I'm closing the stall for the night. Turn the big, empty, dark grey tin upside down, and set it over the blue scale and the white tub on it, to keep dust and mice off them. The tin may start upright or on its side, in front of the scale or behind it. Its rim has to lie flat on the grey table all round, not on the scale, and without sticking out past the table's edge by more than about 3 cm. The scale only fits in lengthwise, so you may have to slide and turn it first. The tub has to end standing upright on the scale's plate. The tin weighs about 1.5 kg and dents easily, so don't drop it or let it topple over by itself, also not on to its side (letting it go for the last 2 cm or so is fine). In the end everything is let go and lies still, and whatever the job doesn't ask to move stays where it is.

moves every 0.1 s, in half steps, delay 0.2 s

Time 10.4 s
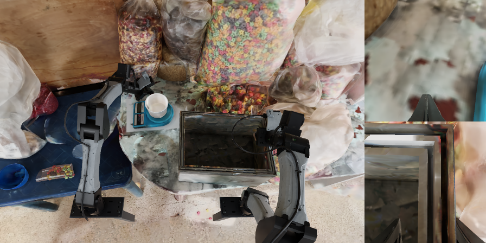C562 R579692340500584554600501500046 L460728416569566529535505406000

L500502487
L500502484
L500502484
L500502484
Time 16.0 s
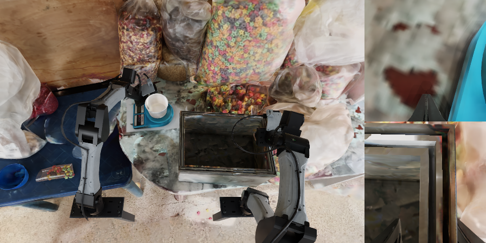C562 R579692340499584554600501500046 L456734409548582531538512409000

L507526441484512492500
L512524438483518486500
L521526434480522481500
L521528437477518484500
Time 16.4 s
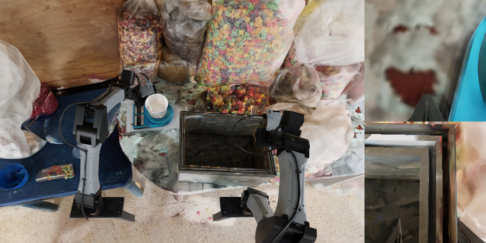C562 R579692340499584554600501500046 L456733408550579535537517409000

L520528438475514487500
L517524444472514490500
L518518450472514490500
L518518450472514490500
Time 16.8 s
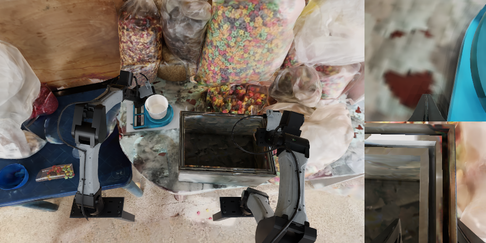C562 R579692340499584554600501500046 L456733408555576534532519407000

L522516458475512490500
L522514461478512489500
L522514464478510489500
L522514464480508489500
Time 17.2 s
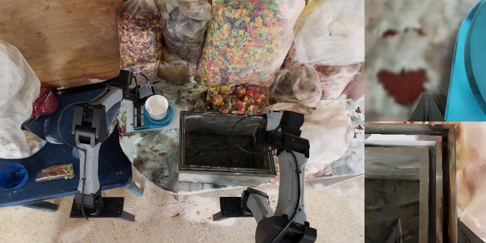C562 R579692340499584554600501500046 L456733406556578530529516406000

L521514465480508489500
L521514465480506489500
L521514465480506489500
L521514465482506488500
